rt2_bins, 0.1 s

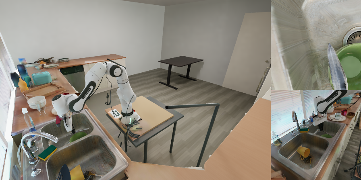R 546 22 35, -12 5 -99, -21 -98 -2, 16. Camera 645 979 814, -55 -71 -44, -79 62 0

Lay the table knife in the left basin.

0 122 150 131 129 127 112 255
